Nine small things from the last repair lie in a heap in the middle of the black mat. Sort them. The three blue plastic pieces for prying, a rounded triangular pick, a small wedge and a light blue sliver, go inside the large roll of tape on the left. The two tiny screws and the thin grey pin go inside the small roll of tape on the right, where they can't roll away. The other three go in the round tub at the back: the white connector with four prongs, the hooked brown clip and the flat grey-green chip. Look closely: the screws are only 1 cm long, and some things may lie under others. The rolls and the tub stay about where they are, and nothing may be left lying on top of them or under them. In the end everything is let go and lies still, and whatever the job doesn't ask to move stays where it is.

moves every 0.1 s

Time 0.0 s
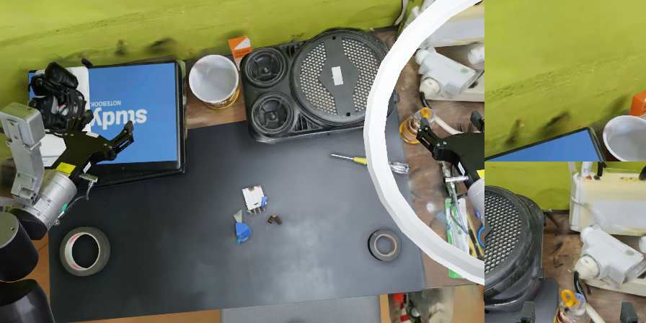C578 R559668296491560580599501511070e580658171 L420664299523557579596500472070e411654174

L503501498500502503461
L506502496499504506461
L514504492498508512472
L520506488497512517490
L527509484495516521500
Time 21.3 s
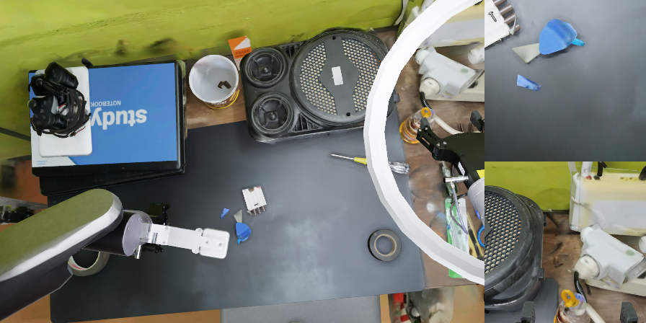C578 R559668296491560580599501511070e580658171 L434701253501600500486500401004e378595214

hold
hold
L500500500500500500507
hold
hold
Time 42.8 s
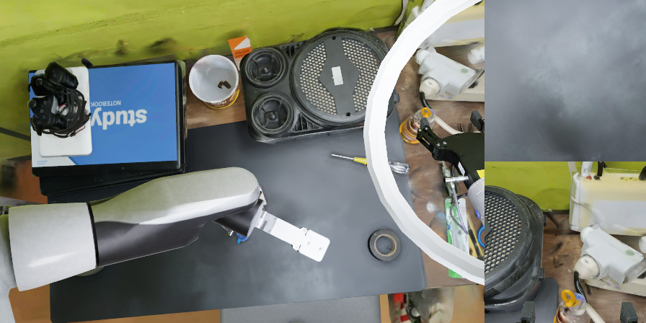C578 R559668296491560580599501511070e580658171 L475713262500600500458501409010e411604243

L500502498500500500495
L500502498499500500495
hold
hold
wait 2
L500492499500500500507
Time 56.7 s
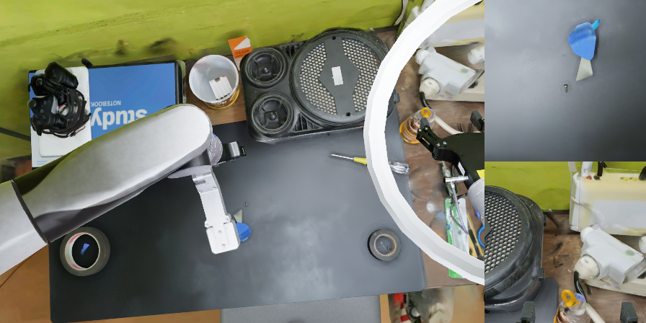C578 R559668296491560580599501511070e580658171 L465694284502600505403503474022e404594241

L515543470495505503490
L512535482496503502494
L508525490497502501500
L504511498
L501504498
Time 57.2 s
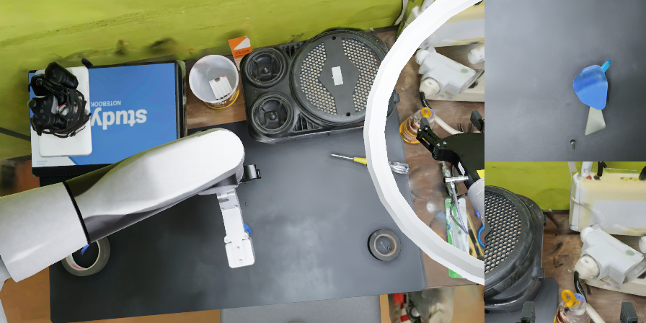C578 R559668296491560580599501511070e580658171 L470707277500600500402500479015e410601244

hold
hold
L501500494500501500500
L502501488500503500500
L505504476500507500500
L506506468500510500500
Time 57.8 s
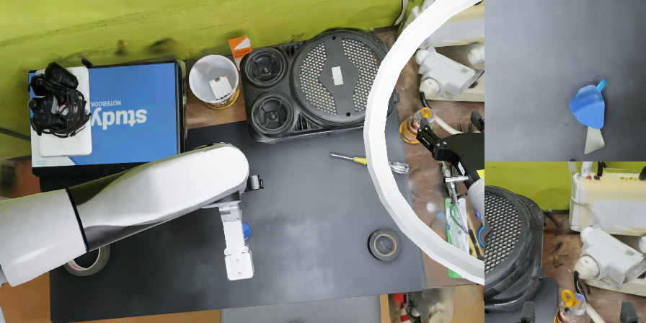C578 R559668296491560580599501511070e580658171 L471708271500600500401500486015e410602243

L504512474500507500500
L502518487500503500500
L500515494
L500510497
L500506500500500500495
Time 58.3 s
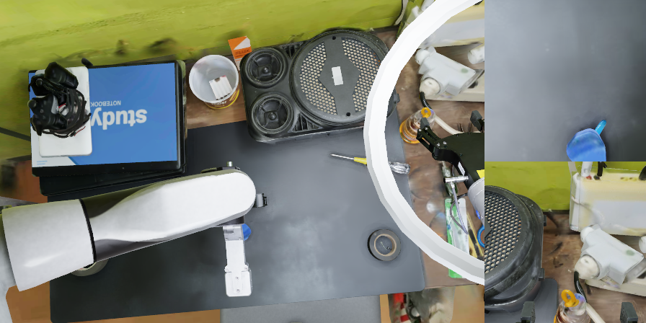C578 R559668296491560580599501511070e580658171 L472714265500600500400500491014e410604243

L500505500500500500495
L500502500500500500495
L500501500500500500495
L500501500500500500495
L500500500500500500495
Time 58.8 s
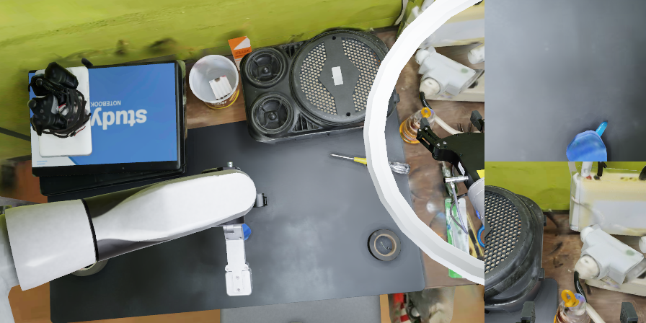C578 R559668296491560580599501511070e580658171 L472715265500600500400500491004e411605243

hold
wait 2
L501492500500500500507
L501484500
L501480501
L500481502
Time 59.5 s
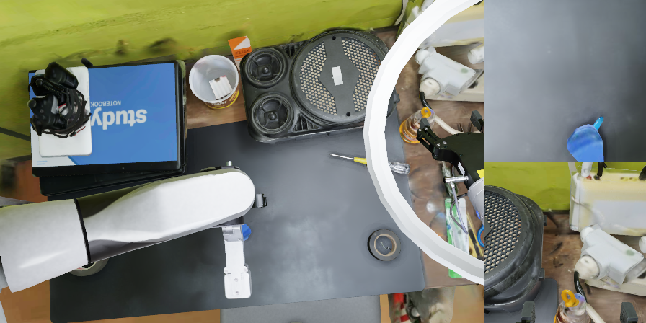C578 R559668296491560580599501511070e580658171 L472710265500600500400500491004e409602243

L500488502
L500495502
hold
hold
L505493499500499500500
L509486497500498499500
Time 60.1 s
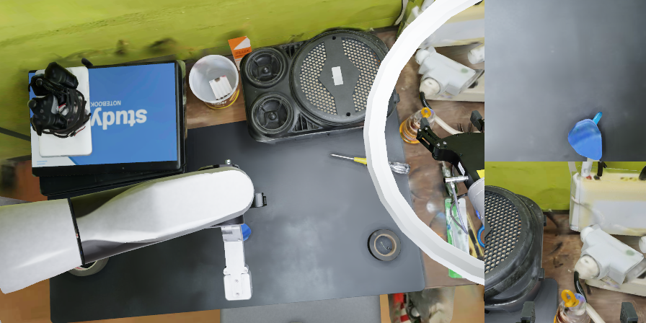C578 R559668296491560580599501511070e580658171 L473706265500600500401500490004e410601243

L530487492501495498500
L546492487501492497500
L560496480500492496500
L562497478500491496500e542510512
L565498478500491495500e546509510
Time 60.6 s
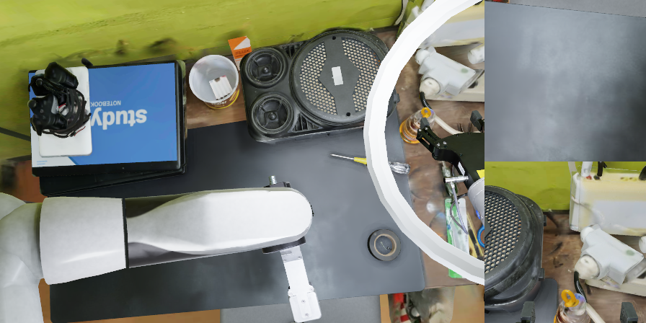C578 R559668296491560580599501511070e580658171 L498702258505600502404506473004e423605247

L564498480501491496500
L564498479501491496500
L565497477500491495500
L564498478499491495500
L562500479499491496500
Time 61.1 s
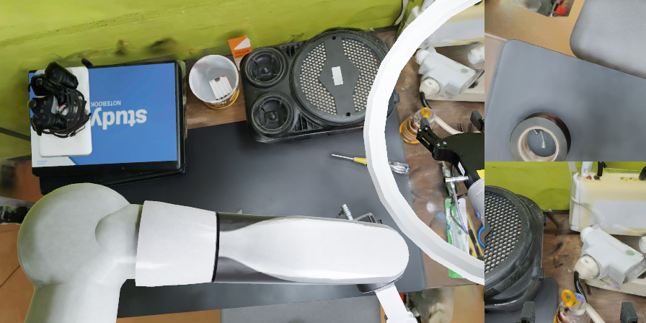C578 R559668296491560580599501511070e580658171 L530701250512599505411513456004e446612248

L545511483499493497500
L529522488499496498500
L511524495
L504519497
L500511499500500500514
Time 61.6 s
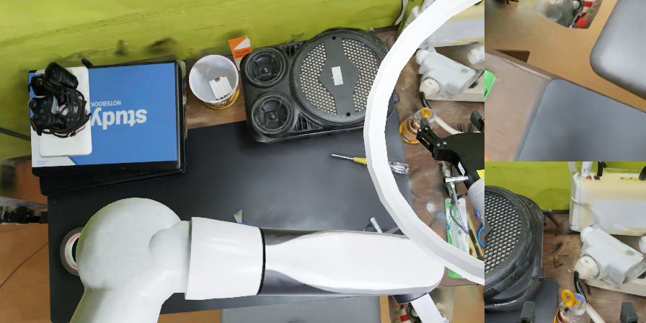C578 R559668296491560580599501511070e580658171 L540709246514599505414515451005e456618244

L500504499500500500507
hold
hold
hold
hold
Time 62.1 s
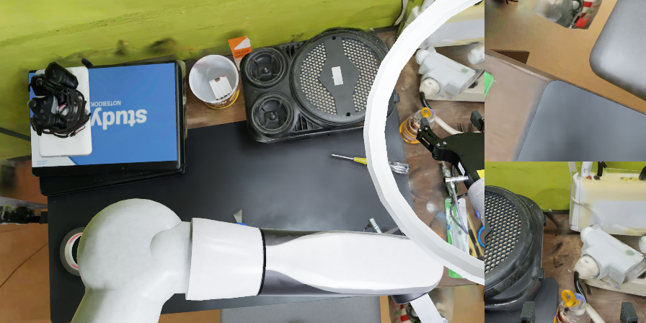C578 R559668296491560580599501511070e580658171 L540710246514599505414515451012e456618244

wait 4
L501491500
L500482500
L487474504501503501500
L471472509501505502500
L453485516500506503529
